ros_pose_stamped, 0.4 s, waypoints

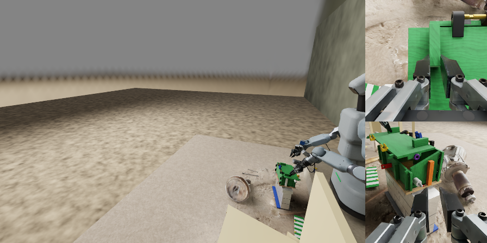R 383 -228 331, 45 86 -23, 89 -43 13, 15. L 409 175 334, 59 10 -80, 17 -99 0, 12. Camera 602 1836 1219, 44 -86 -28, -89 -45 0
right_pose: {position: {x: 0.3828, y: -0.2282, z: 0.3309}, orientation: {x: -0.641, y: -0.449, z: -0.553, w: 0.286}}
right_gripper: {position: 0.0150}
left_pose: {position: {x: 0.4092, y: 0.1750, z: 0.3336}, orientation: {x: -0.946, y: -0.081, z: -0.312, w: 0.025}}
left_gripper: {position: 0.0120}

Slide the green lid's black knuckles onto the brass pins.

right_pose: {position: {x: 0.3827, y: -0.2281, z: 0.3308}, orientation: {x: -0.641, y: -0.449, z: -0.553, w: 0.286}}
right_gripper: {position: 0.0157}
left_pose: {position: {x: 0.4106, y: 0.1630, z: 0.3330}, orientation: {x: -0.947, y: -0.079, z: -0.311, w: 0.025}}
left_gripper: {position: 0.0000}
